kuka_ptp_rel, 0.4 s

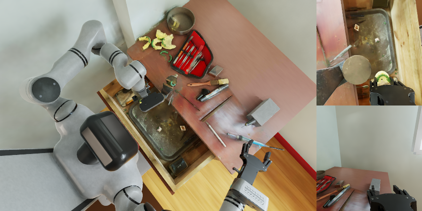R joints 2 109 -41 -122 -111 -76 150, 424 -342 179, 94 21 -26, 23 -97 3, 64. L joints -62 -90 122 110 106 105 -167, 246 115 -18, 1 0 -100, -99 15 -1, 45. Camera 162 -106 842, 13 16 -98, 77 -64 0

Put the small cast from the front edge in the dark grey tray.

L: PTP_REL {A1 5.35, A2 -6.08, A3 9.53, A4 -0.10, A5 10.31, A6 -5.76, A7 -1.28}
L: GRIP(0.0)
